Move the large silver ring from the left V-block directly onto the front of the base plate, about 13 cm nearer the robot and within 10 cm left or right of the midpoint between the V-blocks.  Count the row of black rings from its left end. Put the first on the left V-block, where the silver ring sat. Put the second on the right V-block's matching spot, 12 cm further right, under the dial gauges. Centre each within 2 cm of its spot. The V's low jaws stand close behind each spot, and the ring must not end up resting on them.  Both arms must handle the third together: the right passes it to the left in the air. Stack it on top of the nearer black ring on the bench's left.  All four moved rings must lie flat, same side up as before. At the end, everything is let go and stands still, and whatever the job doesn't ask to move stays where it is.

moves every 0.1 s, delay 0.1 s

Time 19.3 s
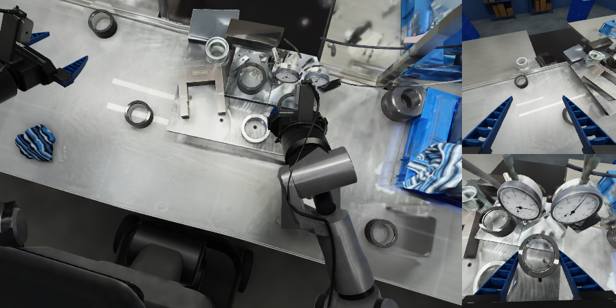C582 R539686310502576566600499498073e555636202 L408660338540558570586503448101e379652235

R501498505e494505501
R501496503
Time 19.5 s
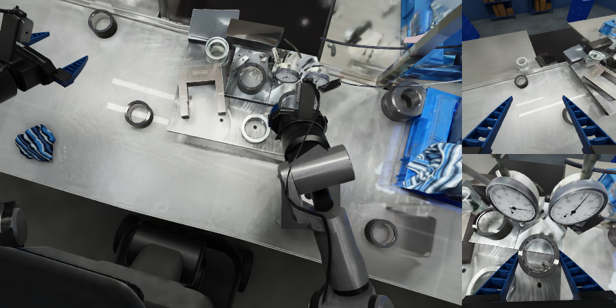C582 R539687311503575566600500497073e553638203 L408660338540558570586503448101e379652235

R502496502
R501496502
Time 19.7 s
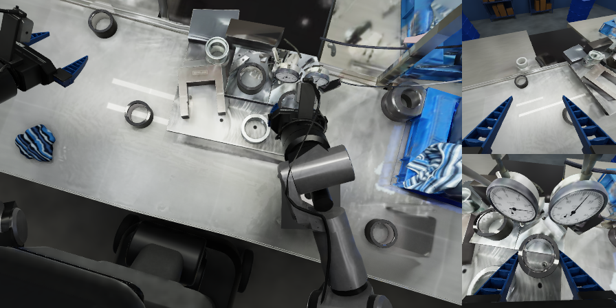C582 R539687312503575566600500496073e553638203 L408660338540558570586503448101e379652235

R501496502
R500497502
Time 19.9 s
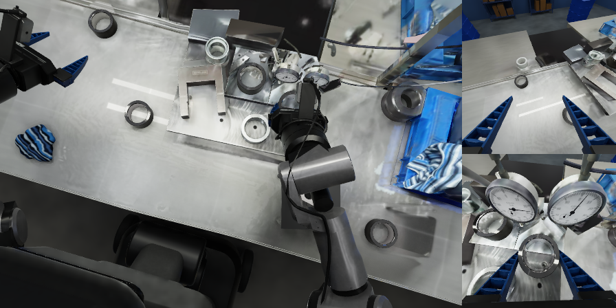C582 R539686312503575566600500496073e553638203 L408660338540558570586503448101e379652235

R500498501
hold
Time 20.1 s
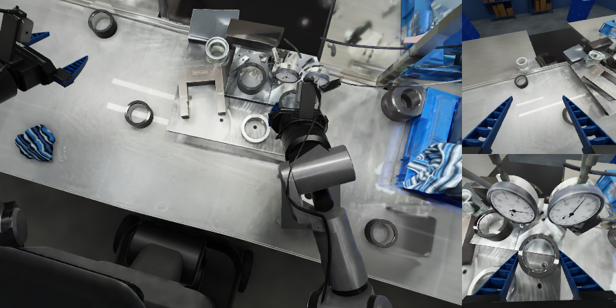C582 R539686312503575567600500496073e553638203 L408660338540558570586503448101e379652235

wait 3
R502500509
R504501517
R503501523
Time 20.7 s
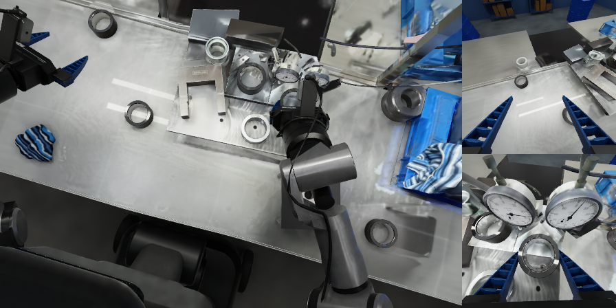C582 R541686314503574567600500496073e553638205 L408660338540558570586503448101e379652235

R503502525
R502503519
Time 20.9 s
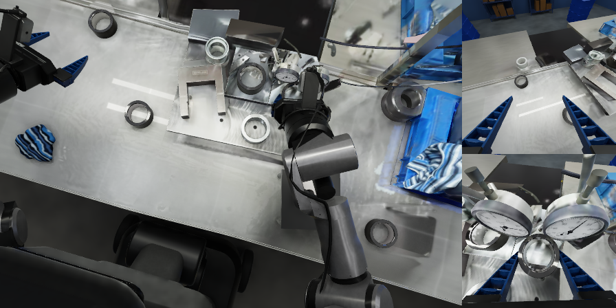C582 R542686319503574567600500496073e552637208 L408660338540558570586503448101e379652235

R500504512
R498505504
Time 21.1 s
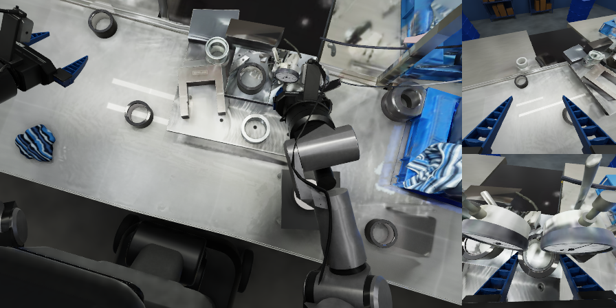C582 R542687322503574567600500496073e552637212 L408660338540558570586503448101e379652235

R498502501
R498502500
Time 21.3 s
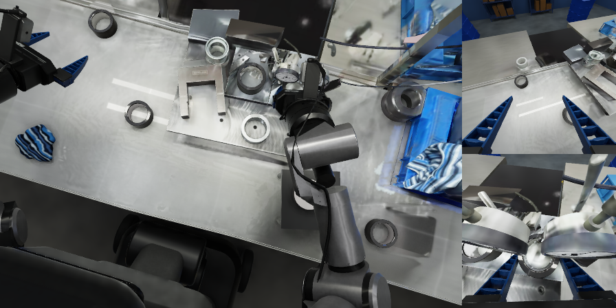C582 R542687323503574567600500496073e551637212 L408660338540558570586503448101e379652235

R498502500
R498502499
R498502499
R498502499
R499502499
R499501499
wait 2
R499501499499500500516
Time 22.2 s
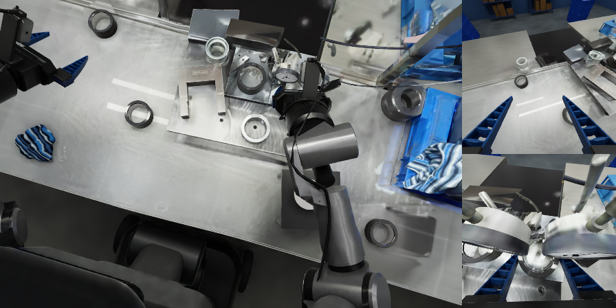C582 R542687323503574567600500496073e551637212 L408660338540558570586503448101e379652235

R499501500499500500516
R500500500500500500513
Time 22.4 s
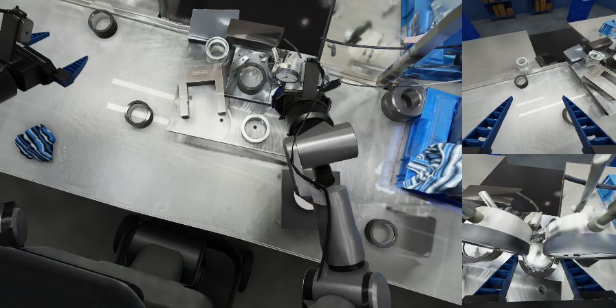C582 R542687323503574567600500496080e551637213 L408660338540558570586503448101e379652235

R502499500
hold
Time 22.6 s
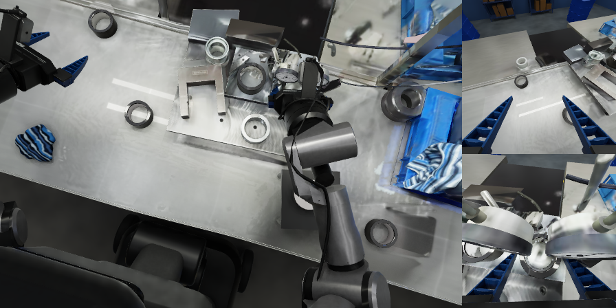C582 R541687323502574567600500497087e551637212 L408660338540558570586503448101e379652235

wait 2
R501496489
R500493479
R501487471
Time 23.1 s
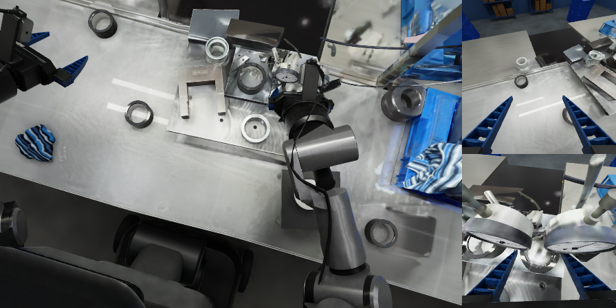C582 R541686320502574567600500496087e552637210 L408660338540558570586503448101e379652235

R502481468
R518477463496497499481
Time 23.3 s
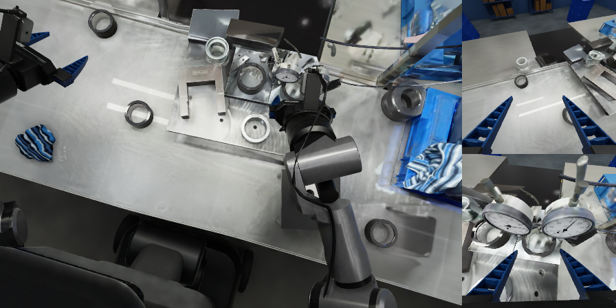C582 R542683314503574567600500496087e555636205 L408660338540558570586503448101e379652235

R532476459492494498481
R544482456491494497479
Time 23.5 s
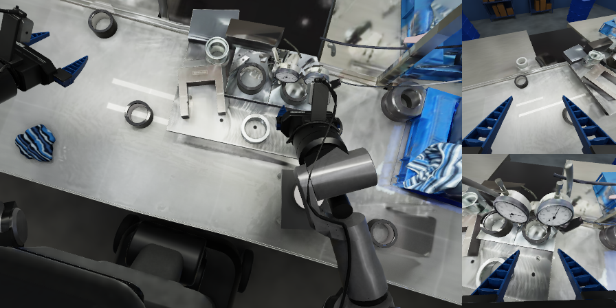C582 R545678306500577563600500500074e560631199 L408660338540558570586503448101e379652235

R545491453491493497488e521469466
R547499450490493497485e514472465
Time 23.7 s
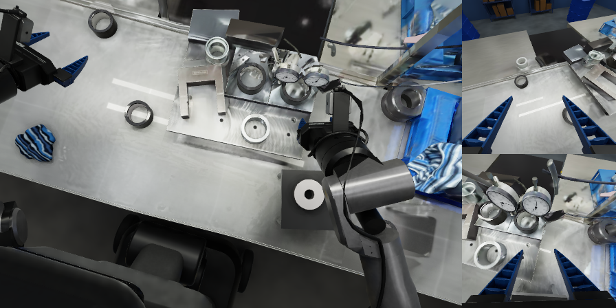C582 R554675297498581558600498506061e566624193 L408660338540558570586503448101e379652235

R547503450490494498490
R548506449490494498486
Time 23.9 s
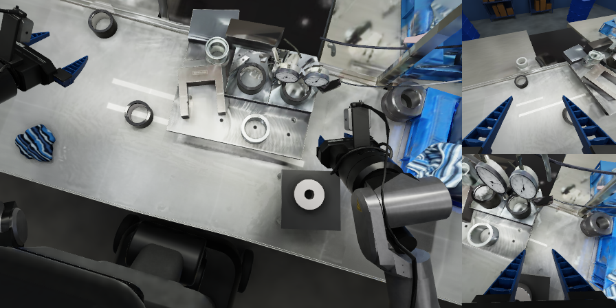C582 R563675287496585552599497513052e569618186 L408660338540558570586503448101e379652235

R547508449490494498490
R546511449490495498490
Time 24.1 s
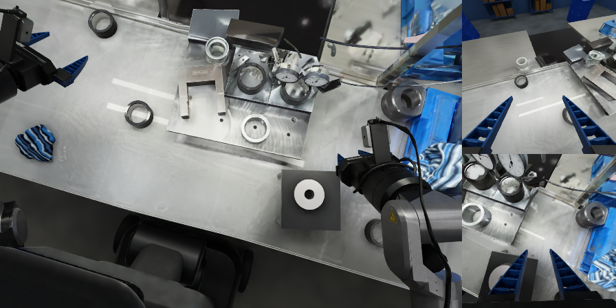C582 R572676276494589546598497519043e571612180 L408660338540558570586503448101e379652235

R545513450490494498494
R545517450490494498500
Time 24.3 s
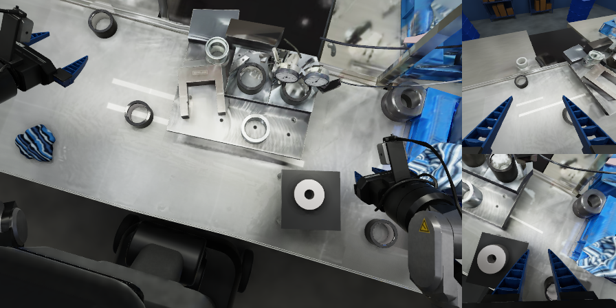C582 R582678266493592539597497524037e571608177 L408660338540558570586503448101e379652235

R544519451490495498500
R541523452490495498500
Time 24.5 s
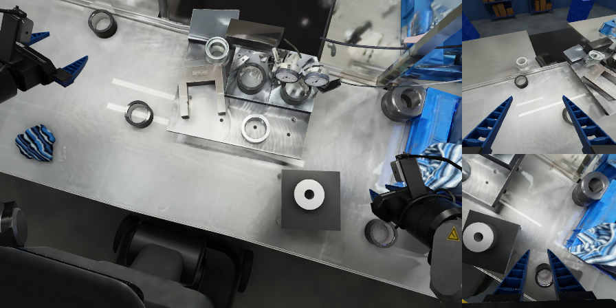C582 R591682256493594532595497530035e571606175 L408660338540558570586503448101e379652235

R540526454491495498500
R533532460492496499500
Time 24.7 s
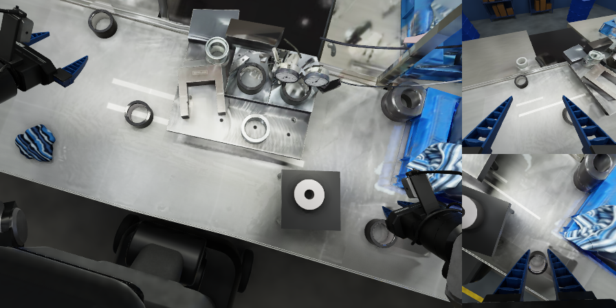C582 R600686246494597525594497535035e571605175 L408660338540558570586503448101e379652235

R528535467493496500500
R518529479495497500500
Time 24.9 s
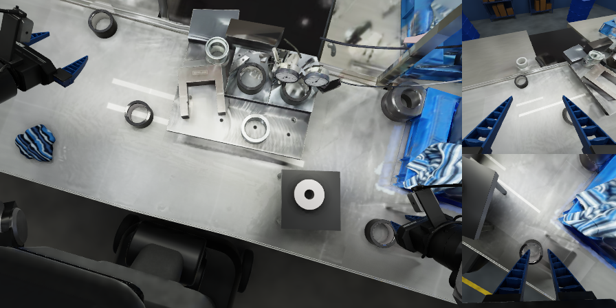C582 R607693238494598520592498539035e571607176 L408660338540558570586503448101e379652235

R511521489
R504511497
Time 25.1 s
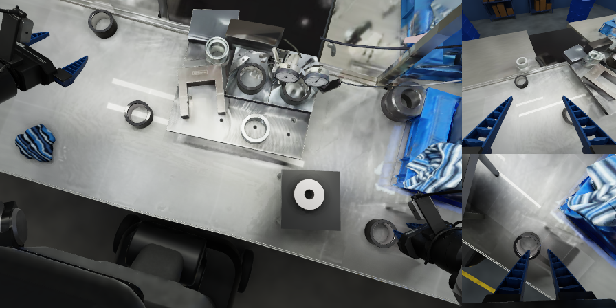C582 R610699234494598516592499540035e571610179 L408660338540558570586503448101e379652235

R500504499
Re502496502
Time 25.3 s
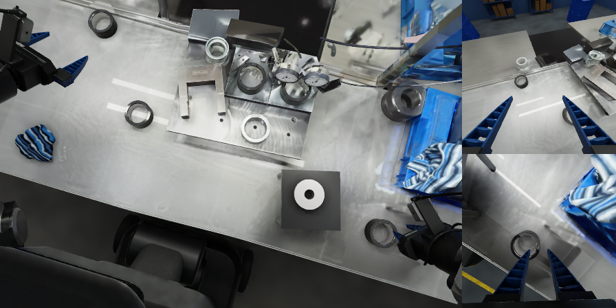C582 R611701233494598516592499540035e571611179 L408660338540558570586503448101e379652235

Re502496502
hold
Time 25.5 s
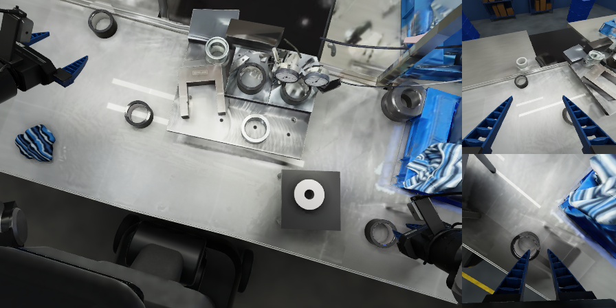C582 R611701234494598517592499540035e571610179 L408660338540558570586503448101e379652235

hold
hold
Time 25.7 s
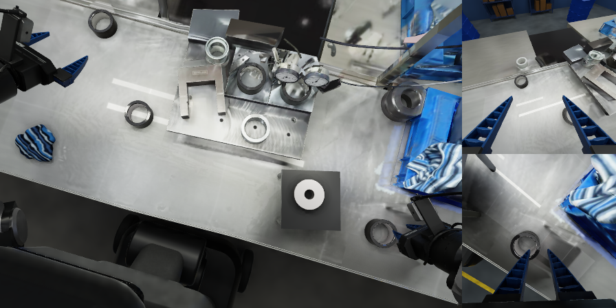C582 R611701233494598516592499540035e571610179 L408660338540558570586503448101e379652235

hold
hold
hold
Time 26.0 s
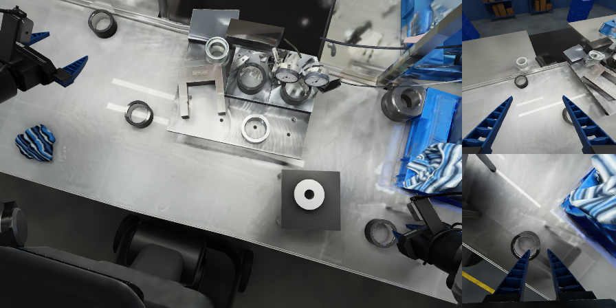C582 R611701233493598516592499540035e571610179 L408660338540558570586503448101e379652235

hold
R500507500
R500514500
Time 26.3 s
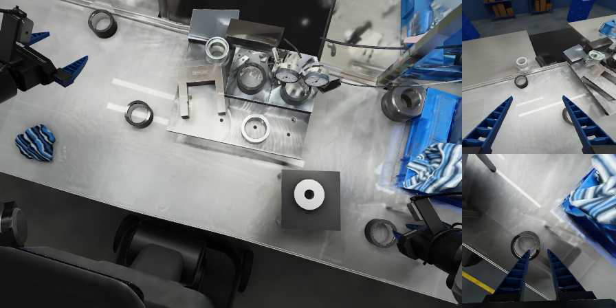C582 R611701234494598517592499540035e571610180 L408660338540558570586503448101e379652235

R499522499
R499526500
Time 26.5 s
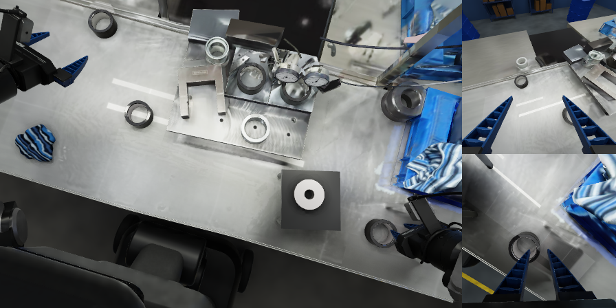C582 R611704233494598516592499540035e571612181 L408660338540558570586503448101e379652235

R499521501
R499515501
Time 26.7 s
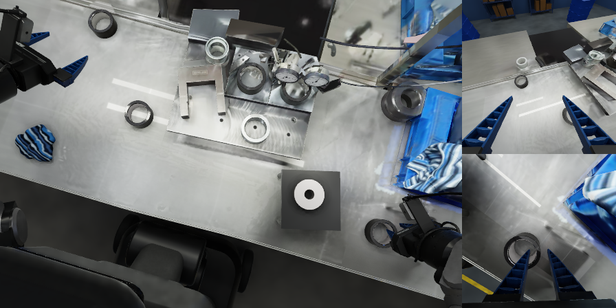C582 R611710233494598516592499540035e570615183 L408660338540558570586503448101e379652235

R500507501499500500465
R499503500499500500465
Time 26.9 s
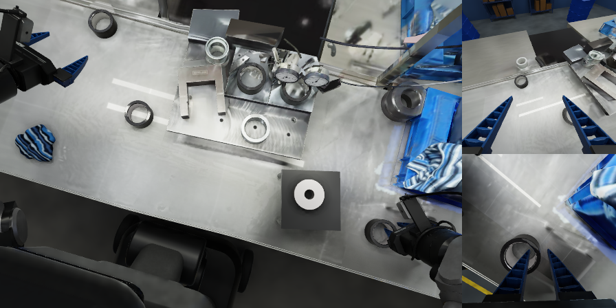C582 R611712234494598516592499540028e569616184 L408660338540558570586503448101e379652235

R500501500500500500480
R500501499500500500492
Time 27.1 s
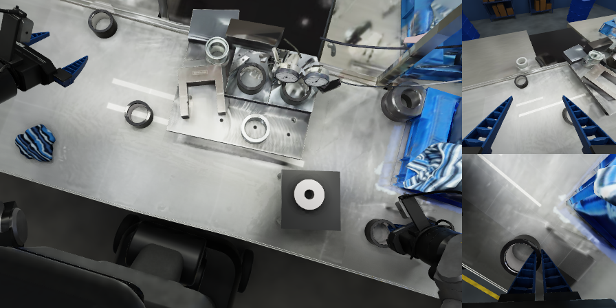C582 R611712234494599516592500540009e569617184 L408660338540558570586503448101e379652235

R500500499500500500492
R500500499500500500492
R497490500 L507503492501505499500
R494479502 L514505485501509497500
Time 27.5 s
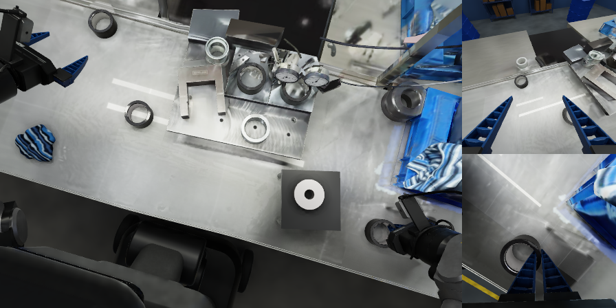C582 R610712234493599516592500540009e569616184 L409660337542558570585503447101e379652234

R485464509 L524510474502515495500e481495476
R475456512 L532513466503520494500e476492471
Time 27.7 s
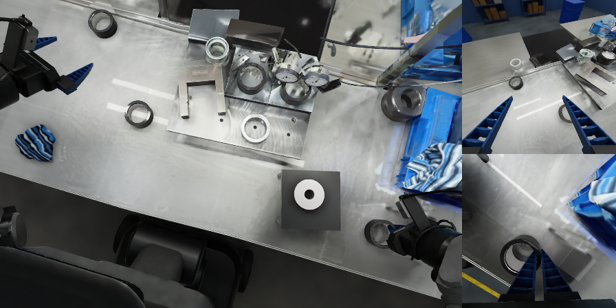C582 R608707234493599515592500539009e570613181 L414661333550555567580502439101e378652231

R466456514500497500492 L533520458502523494500
R463459514500497500492 L536517457502524493500
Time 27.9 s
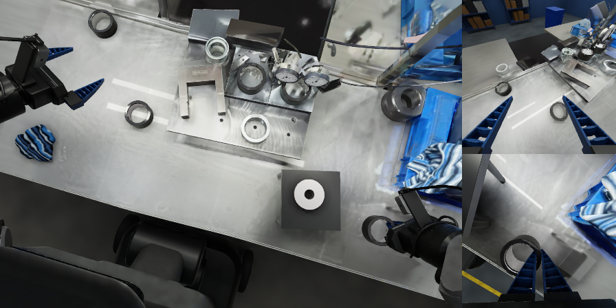C582 R602698237493599516592500539009e571607176 L421664325563551559568501427101e374650225

R459463517 L537517458502524492500
R456467518500497499492 L539516457502525492500e491495494
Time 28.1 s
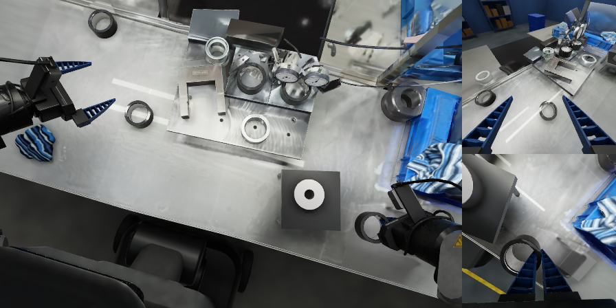C582 R594690241493598516592500540009e572602174 L429667317575546547553500415101e373650222

R452474520500497499492 L539516457502525492500e490495500
R451478522500497499492 L537517457503525493500
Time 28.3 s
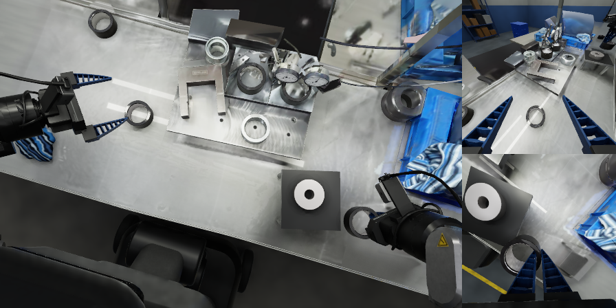C582 R584684244493599515592500540009e573598173 L438670308586540533536500407101e372649222

R448484523501497500492e507487516 L539518456501516495500
R447488525501497500492e507490522 L541516457500508497500
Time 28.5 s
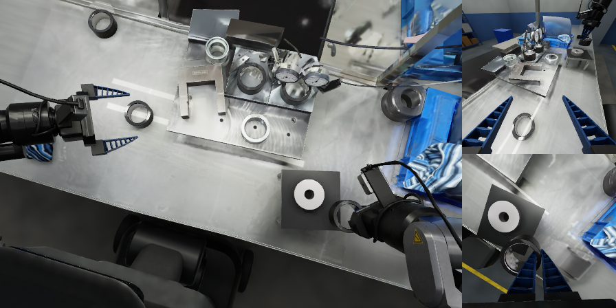C582 R573680248493599515591500541009e574596176 L445673299591535520521501402101e372649221

R446493523500496499492 L538515459500504499500e505500474
R445494526501496499492 L533515464e502497475
